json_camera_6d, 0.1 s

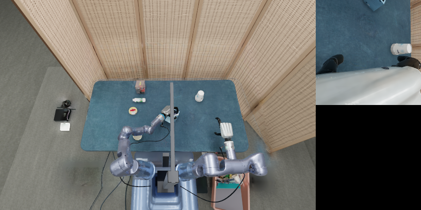R 426 155 1253, -39 -12 91, 0 -99 -13, 98, tips -2 76 138, -9 158 140, -21 78 98, -34 85 78, -49 82 69. L 158 82 1438, 76 43 49, 32 -90 29, 40, tips -12 88 125, 1 126 142, 12 80 93, 28 85 80, 45 83 72. Camera 1411, -1 -46 -89
{"right": {"position": [0.426, 0.155, 1.253], "rotation": [-0.922, 0.050, -0.385, -0.001, -0.992, -0.127], "gripper": 0.098, "thumb": [-0.002, 0.076, 0.138], "index": [-0.009, 0.158, 0.140], "middle": [-0.021, 0.078, 0.098], "ring": [-0.034, 0.085, 0.078], "little": [-0.049, 0.082, 0.069]}, "left": {"position": [0.158, 0.082, 1.438], "rotation": [-0.563, 0.061, 0.824, 0.324, -0.901, 0.288], "gripper": 0.040, "thumb": [-0.012, 0.088, 0.125], "index": [0.001, 0.126, 0.142], "middle": [0.012, 0.080, 0.093], "ring": [0.028, 0.085, 0.080], "little": [0.045, 0.083, 0.072]}}

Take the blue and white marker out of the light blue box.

{"right": {"position": [0.426, 0.155, 1.253], "rotation": [-0.922, 0.050, -0.385, -0.001, -0.992, -0.127], "gripper": 0.097, "thumb": [-0.002, 0.076, 0.138], "index": [-0.009, 0.158, 0.140], "middle": [-0.021, 0.078, 0.098], "ring": [-0.034, 0.085, 0.078], "little": [-0.049, 0.082, 0.069]}, "left": {"position": [0.159, 0.084, 1.438], "rotation": [-0.570, 0.056, 0.820, 0.328, -0.899, 0.290], "gripper": 0.000, "thumb": [-0.013, 0.094, 0.114], "index": [0.001, 0.113, 0.138], "middle": [0.012, 0.080, 0.093], "ring": [0.028, 0.085, 0.080], "little": [0.045, 0.083, 0.072]}}
